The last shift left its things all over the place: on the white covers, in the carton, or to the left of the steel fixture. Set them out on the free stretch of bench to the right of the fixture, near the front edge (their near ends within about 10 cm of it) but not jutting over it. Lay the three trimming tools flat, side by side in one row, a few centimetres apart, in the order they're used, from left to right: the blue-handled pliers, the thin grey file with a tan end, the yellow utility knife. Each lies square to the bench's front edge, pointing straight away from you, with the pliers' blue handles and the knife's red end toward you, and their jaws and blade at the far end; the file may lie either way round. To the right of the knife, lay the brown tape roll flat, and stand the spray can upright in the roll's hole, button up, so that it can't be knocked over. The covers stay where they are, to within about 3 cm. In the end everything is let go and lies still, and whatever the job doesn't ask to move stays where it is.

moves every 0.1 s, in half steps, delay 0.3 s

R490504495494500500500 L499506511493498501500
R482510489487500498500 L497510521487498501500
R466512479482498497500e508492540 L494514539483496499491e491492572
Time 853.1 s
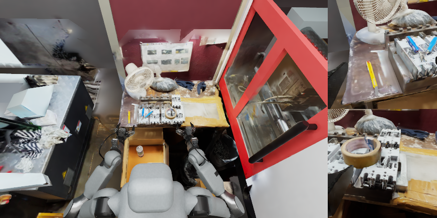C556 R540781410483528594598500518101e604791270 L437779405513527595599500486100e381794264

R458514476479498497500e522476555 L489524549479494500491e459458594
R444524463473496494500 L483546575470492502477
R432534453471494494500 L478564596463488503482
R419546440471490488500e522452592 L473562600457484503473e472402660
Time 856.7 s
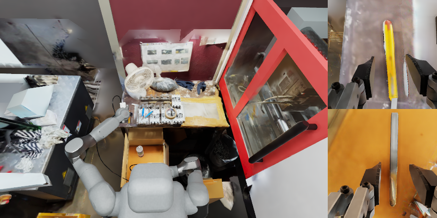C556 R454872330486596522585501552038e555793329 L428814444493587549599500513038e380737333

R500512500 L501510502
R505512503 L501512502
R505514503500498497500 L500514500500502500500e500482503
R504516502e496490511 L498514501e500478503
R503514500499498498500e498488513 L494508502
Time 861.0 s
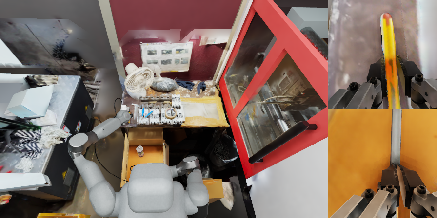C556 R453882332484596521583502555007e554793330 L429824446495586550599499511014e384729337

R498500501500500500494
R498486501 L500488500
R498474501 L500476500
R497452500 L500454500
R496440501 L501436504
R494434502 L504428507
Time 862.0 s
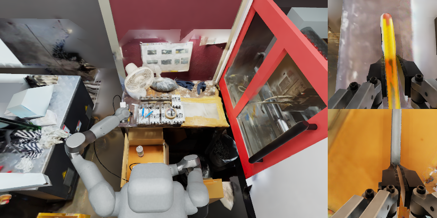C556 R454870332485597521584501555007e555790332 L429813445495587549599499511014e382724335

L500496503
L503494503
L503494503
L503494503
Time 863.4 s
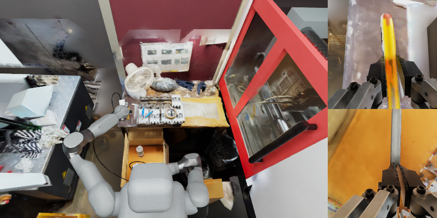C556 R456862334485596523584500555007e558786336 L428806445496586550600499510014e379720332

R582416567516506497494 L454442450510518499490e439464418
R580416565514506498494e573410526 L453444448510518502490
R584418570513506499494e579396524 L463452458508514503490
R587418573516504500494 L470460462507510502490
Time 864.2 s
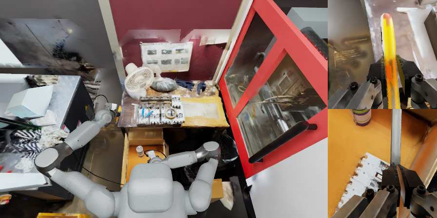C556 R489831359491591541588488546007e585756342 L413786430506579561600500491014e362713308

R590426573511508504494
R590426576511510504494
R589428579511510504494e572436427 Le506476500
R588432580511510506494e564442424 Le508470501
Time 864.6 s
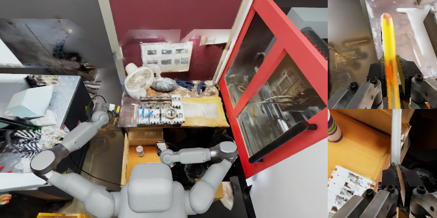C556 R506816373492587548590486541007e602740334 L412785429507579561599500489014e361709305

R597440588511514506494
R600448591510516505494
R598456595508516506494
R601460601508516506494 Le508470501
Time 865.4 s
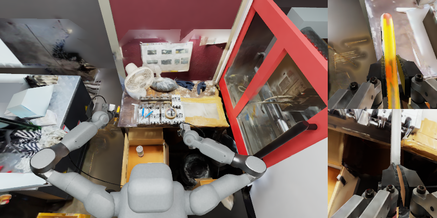C556 R542795407494581559597490524007e621728310 L413785429507579561599500489014e363705306

R605510605497516505494e488482523 Le511470501
R605518605494516505494 Le513466502
R603532604491516505494 L497498500
R602540599488514505494
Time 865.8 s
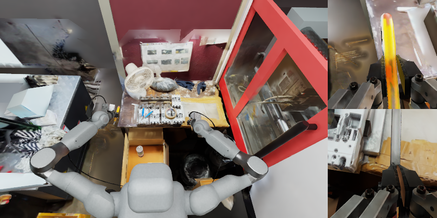C556 R561794427496580559599494514007e621726311 L413785429508579560599499489014e364703306

R600558591487512503494
R600564588489512502494 Le513472502
R571574555492510499494 Le514470504
R548570527496506498494
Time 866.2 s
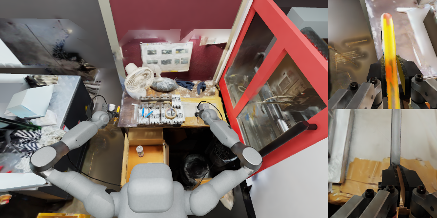C556 R577802446496584553600500507007e615723320 L412785429507579560599500489014e365699306

R518562511e477500525
R508550512e475492527
R508534512 Le513476502
R508530512 Le514472504
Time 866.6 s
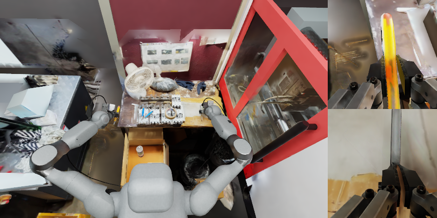C556 R586815453496586550600502503007e608722329 L413785429507579561599500489014e367696307

R504524505
R503516497
R503508497e494494505
R503508497e494494505
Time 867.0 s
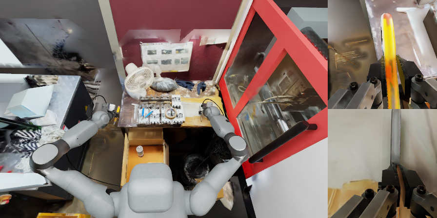C556 R586820456497586551600502503007e605722333 L413785429507579561599500489014e368694307

R503508497
R503508497
R502506499
R500504497
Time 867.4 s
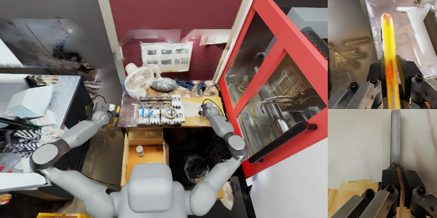C556 R586820456497586550600502503007e604721333 L413785429507579560599500489014e368694307

R500504497
hold
hold
hold
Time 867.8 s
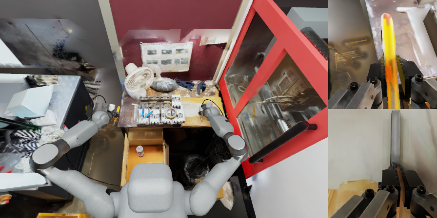C556 R587821455497586550600501503007e604721333 L413785429507579561599500489014e368694307

hold
R498498501500500500532
R498498501500500500532
R497480497500500500526
R499462493500500500509e503464492
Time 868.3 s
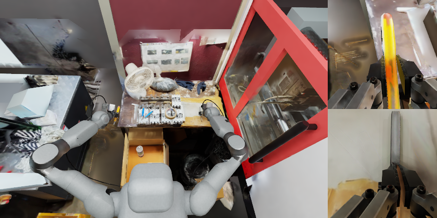C556 R587821455498587550600501503011e604721333 L413785429507579561599500489014e368693307

R495432488e508448482
R493414485
R448406489501502502500
R414410492500502506500
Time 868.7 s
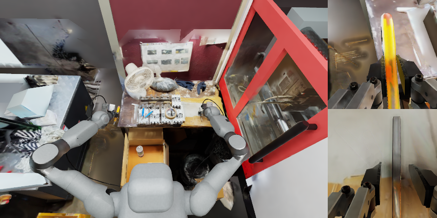C556 R586816453498587549600501503037e605717332 L413785429507579561599500489014e368693307

R378418497500498506500
R374426501500500506500e459448523
R367438499497500505500e448448529
R374442498497502503500
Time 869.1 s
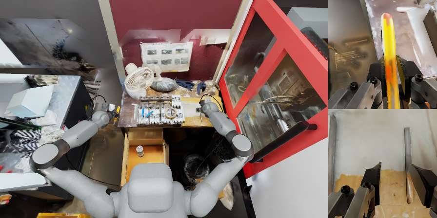C556 R573800451497588548600503501037e603708331 L413785429507579561599500489014e368693307

R374450495497502503500
R367450493497500503500
R366456495
R366460495500500503500e448504535
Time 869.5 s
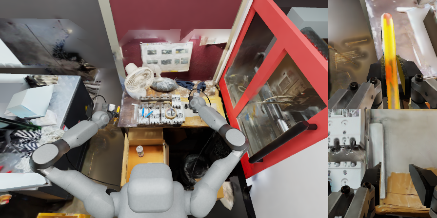C556 R547790449495589545600506499037e594700336 L413785429507579561599500489014e368693307

R365468490e451520538
R359474487500500506500
R359478484
R365480488501500504500e439536540
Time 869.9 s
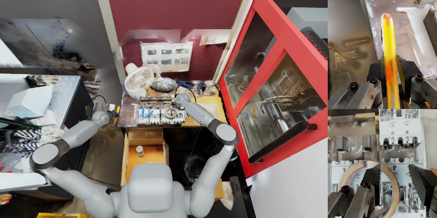C556 R521783447495590544600507498037e582698343 L413785429507579561599500489014e368693307

R366484486e440556541
R360490482501500507500
R361490477
R373492478e419548528
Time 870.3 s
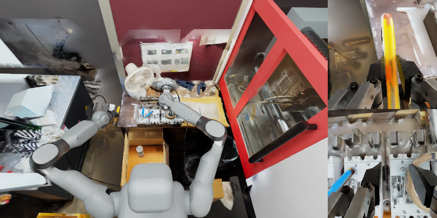C556 R495780443493590543600509498037e568703351 L413785429507579561599500489014e368693307

R395504485e430568526
R403518486498500507500
R444524496
R471524506e478546508
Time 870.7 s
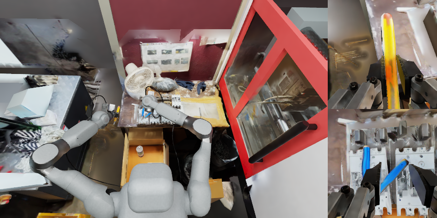C556 R469780439492589544600509499037e554711356 L413785429507579561599500489014e368693307

R492516509e494540505
R494508500
R498494501
R500494503
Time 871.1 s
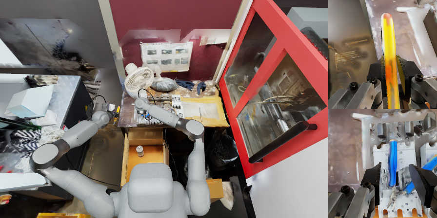C556 R461785438491589544599511499037e547718358 L413785429507579561599500489014e368693307

R500494503
R500494503
R501496502
hold
hold
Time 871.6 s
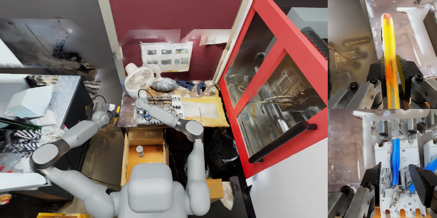C556 R461785438490589544599511499037e547720358 L413785429507579561599500489014e368693307

hold
R501512502
R501526502500498500500
R500544503
R503552503e503544503
R501550504e500546503
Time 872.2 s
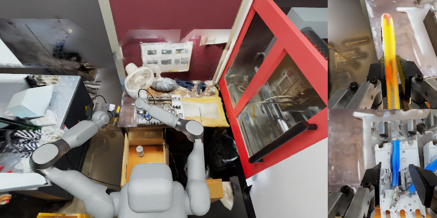C556 R460786439490589544599512499037e547722358 L413785429507579561599500489014e368693307

R497546503
R497532505
R497524503
R498518501
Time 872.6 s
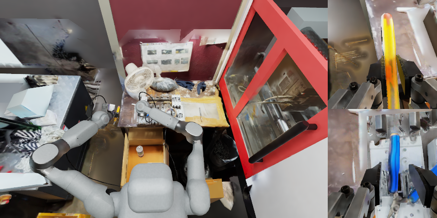C556 R461794440490589544599511499037e547727359 L413785429507579561599500489014e368693307

R500514500
R500508500
R500506500
R500506500500498500462
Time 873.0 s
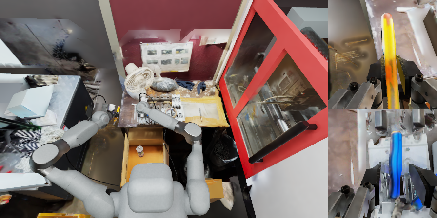C556 R461797440490589544599511500037e546729359 L413785429507579561599500489014e368693307

R500506500500498500462
R502504499500500500473
R502502499500500500491
R502502499500500500491
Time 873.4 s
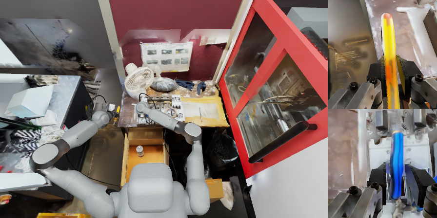C556 R460798440489589544599512500010e546729359 L413785429507579561599500489014e368693307

R502500499500500500491
R502488499
R500474500
R498450501
R497432503
R495426504
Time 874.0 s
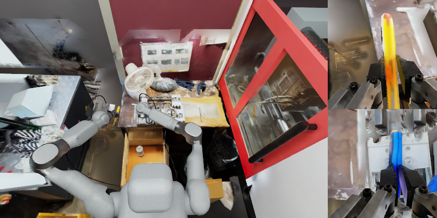C556 R461797440490589544599511500010e546728359 L413785429507579561599500489014e368693307

R498430504e496478498
R497456503e497490500
R493480501
R496494501
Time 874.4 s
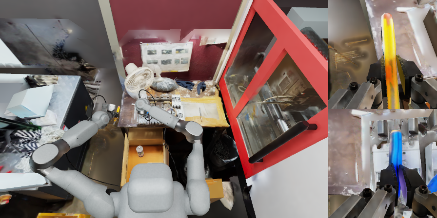C556 R461785440490589544599511500010e546724359 L413785429507579561599500489014e368693307

R497496500
R497496500
R497494500
R497496500
R497496500
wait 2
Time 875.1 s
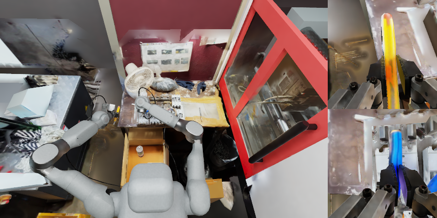C556 R461783440490589544599511500010e546723359 L413785429507579561599500489014e368693307

hold
hold
R510494505502494499491
R522488510505488496491
